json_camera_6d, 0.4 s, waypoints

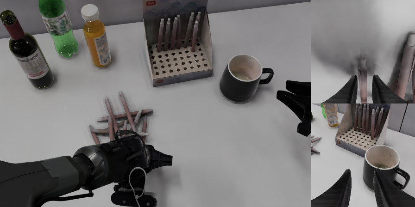R 263 -24 622, -67 -39 63, 70 -62 36, 25. L -36 122 703, 3 16 99, -99 -9 5, 17. Camera 697, 0 -50 -87
{"right": {"position": [0.263, -0.024, 0.622], "rotation": [-0.251, -0.684, -0.685, 0.701, -0.616, 0.359], "gripper": 0.025}, "left": {"position": [-0.036, 0.122, 0.703], "rotation": [-0.095, 0.982, -0.161, -0.995, -0.088, 0.049], "gripper": 0.017}}

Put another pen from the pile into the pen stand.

{"right": {"position": [0.263, -0.024, 0.621], "rotation": [-0.251, -0.685, -0.684, 0.701, -0.616, 0.359], "gripper": 0.025}, "left": {"position": [-0.036, 0.129, 0.717], "rotation": [-0.098, 0.981, -0.166, -0.995, -0.091, 0.046], "gripper": 0.017}}
